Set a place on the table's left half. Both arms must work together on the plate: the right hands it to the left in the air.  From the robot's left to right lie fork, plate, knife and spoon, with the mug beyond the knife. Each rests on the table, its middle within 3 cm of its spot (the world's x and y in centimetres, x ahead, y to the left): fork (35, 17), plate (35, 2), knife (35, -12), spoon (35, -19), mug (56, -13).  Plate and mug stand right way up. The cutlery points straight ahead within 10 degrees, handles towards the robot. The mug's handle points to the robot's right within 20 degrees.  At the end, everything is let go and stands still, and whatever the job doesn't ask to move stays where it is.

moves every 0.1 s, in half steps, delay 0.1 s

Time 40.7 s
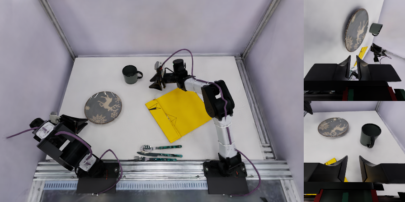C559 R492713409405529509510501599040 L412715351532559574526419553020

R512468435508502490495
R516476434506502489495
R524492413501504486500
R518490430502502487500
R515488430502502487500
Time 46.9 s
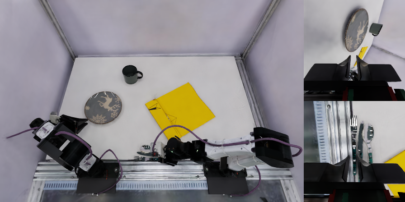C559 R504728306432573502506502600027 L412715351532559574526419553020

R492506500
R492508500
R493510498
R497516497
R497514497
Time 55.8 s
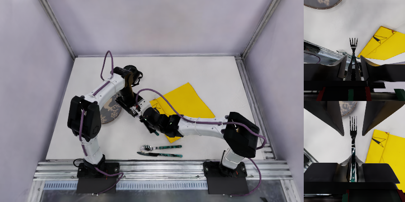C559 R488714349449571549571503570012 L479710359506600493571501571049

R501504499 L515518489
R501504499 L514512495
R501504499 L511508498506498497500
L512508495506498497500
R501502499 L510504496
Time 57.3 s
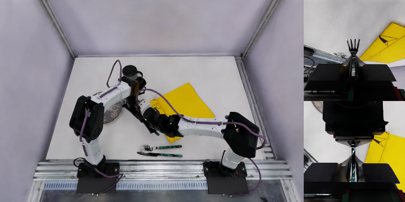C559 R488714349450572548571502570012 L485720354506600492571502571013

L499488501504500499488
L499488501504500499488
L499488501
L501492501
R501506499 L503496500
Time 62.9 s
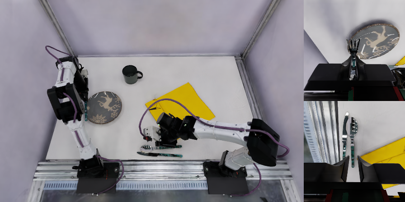C559 R507720323456590497495501600030 L404719382502600500599498515012

R493504495500490506500 L423530507491526502490
R492498497500492506500 L446542500489522502490
R496500496498494504500 L460550498487518501490
R497500494498494504500 L470542500490514501490
R499500496 L473550500490510501490
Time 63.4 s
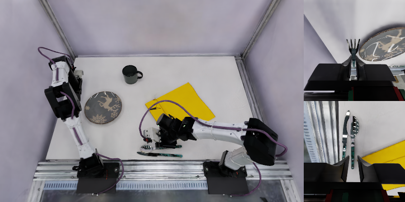C559 R506722322455589496492501600030 L393723384501600497600499503012

L475550499493506501490
L476550500494504503490
L479546500
L480548496494502503490
L482550495493502501490
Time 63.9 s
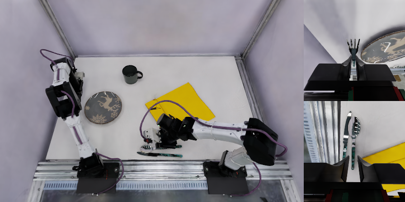C559 R506722322454589494490502599030 L391727384501600496600499501012

L483552493493502501490
L483552493490502501490
L483552491490502501490
L482552492490502501490
L483544493493502501490
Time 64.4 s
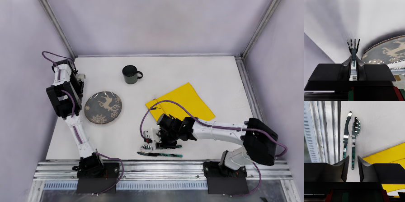C559 R506722322454589494490502599030 L391731384502600494600499501012

L485538492493502501490
L486532491493502501490
L486530491493502501490
L486530491493502501490
L486530491493502501490
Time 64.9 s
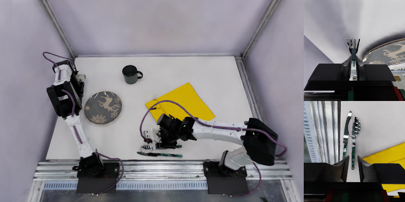C559 R506722322454589494490502599030 L391732384501600494600499500012

L486528491494502500490
L489520491
L493508495
hold
hold
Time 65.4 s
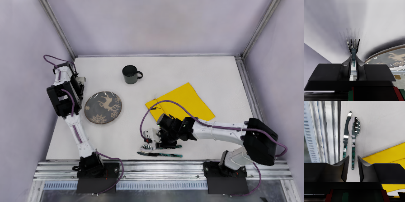C559 R506722322454589494490502599030 L389736383501600491600499500012

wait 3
R494506500 L500498500501498501525
R487508498501502499500 L500498500500498500525
R476516497501504499500 L500498500500498500523
R466524495501506499500 L506498500
R459532497499506499500 L504492504503498500500
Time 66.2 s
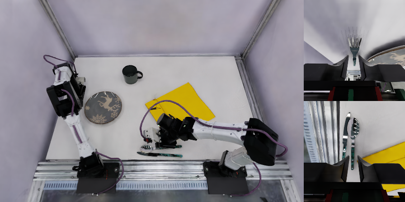C559 R506722322453588495491501600030 L388736383500600490600500499036

R455536492499506499500 L502486509
R461532495 L501478513507500502500
R465528497 L501468516510500502500
R472526499 L498456518514500504500
R479530498 L498444521515500505500
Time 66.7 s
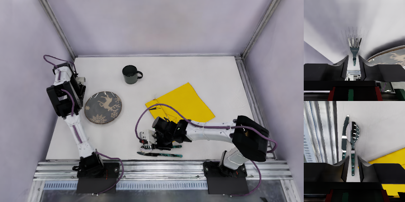C559 R501727322454589496494501600030 L388736383500600490600500499036

R485536495 L496426522522500507500
R492542491 L496408525526498508500
R493536493 L497384524532498512500
R495526491 L498372518533498510500
R493518493 L502398511526500508500
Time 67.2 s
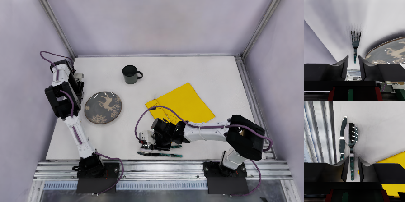C559 R500731322453588497495501600030 L388730384497600497600503499036

R493514493 L513410488522498504500
R495516491 L522420464518496500500
R496516490 L528424453519494497500
R498514491 L529422452523492495500
R497510494 L529432458523490495500
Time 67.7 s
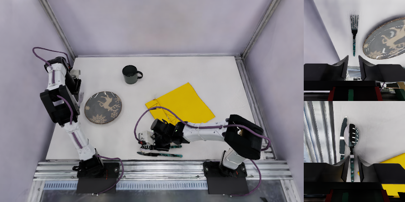C559 R499732322453588497494501600030 L390715378495600506600505500036

R500506497 L530448459519490494500
R503506497 L527462467515490492500
R504506499 L519474485513492494500
R506506497 L518476490513492494500
R504506499 L516474491513494494500
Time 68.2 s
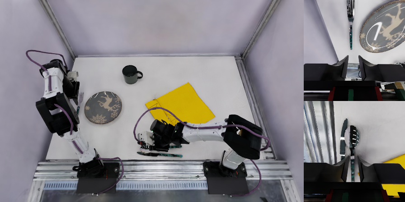C559 R499732322452588497494501600030 L394709370497599510600503504036

R504506499 L518472490514494495500
R504506499 L516468491513494496500
R504506499 L515470492513494496500
R504506499 L513472494513494496500
R504506499 L515476489512494495500
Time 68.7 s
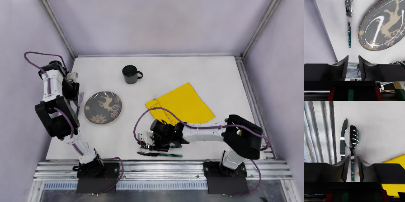C559 R499732322452588497494501600030 L396708366498599512600502505036

R506506497 L513476491512494495500
R504506499 L511476498510494496500
R504506499 L511478503510494496500
R504506499 L511482506510496496500
R504506499 L508482506510496496500
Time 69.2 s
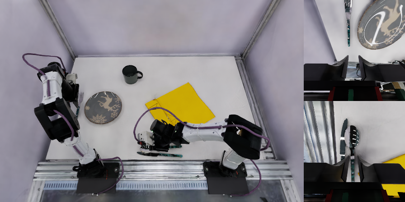C559 R499732322452588497494501600030 L396707364499599513600501506036

R506506497 L508482506509496498500
R504506499 L508482506509496498500
R504506499 L508482506509496498500
R504506499 L505486506507498499500
R504506499 L503492506
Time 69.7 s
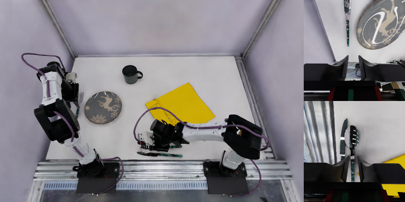C559 R499732322452588497494501600030 L397706364500599515600499507036

R504506499 L500498503
R504506499
R506506497
R506506497
R504506499
R504506499
R506506497
R504506499
R504506499499500496471
R504506499499500496471
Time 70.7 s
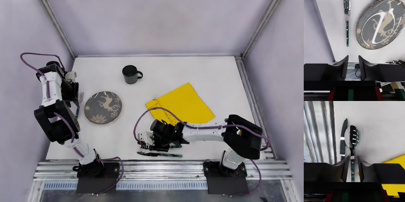C559 R499732322452588497494501600030 L398704365500599517600499508036

R506506500499500496480
R507506502500500497487
R508506500499500496487
R508506500499500496487
R507500502500500497490
R504494502503500500490
R501484504503500503490
R498476504505500506490
R495462507507500510490
R493450507508500515490
R490430509510502520490
R482410510511502527490
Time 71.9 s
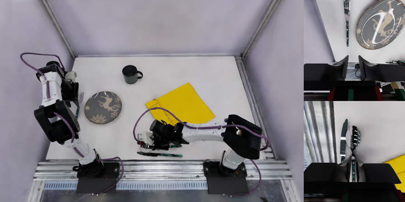C559 R498732322452588497495500600014 L398704365500599517600499508036

R476402524511512530490
R471408540510522529490
R469430558505536520490
R464442573502546517490
R456444588501554516490
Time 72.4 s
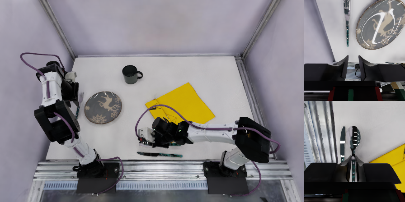C559 R497723325446584504503497600014 L398704365500599517600499508036

R458456597498560513490
R461464597498562510490
R463462596498562510490
R464460594498564510490
R467460595498564510490
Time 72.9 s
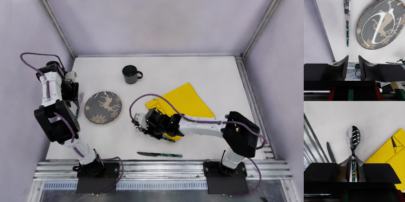C559 R492722337449584518531498595014 L398704365500599517600499508036

R471460596500564508490
R474462596500564508490
R477462597500564508490
R478462595498566507490
R481464595500566506490
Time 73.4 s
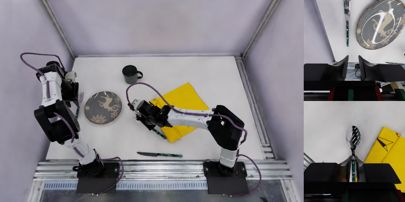C559 R486722353460586533564501577014 L398704365500599517600499508036

R483464594500566506490
R487464593498566504490
R490464593498566504490
R491464594498566504490
R497466592499566501490
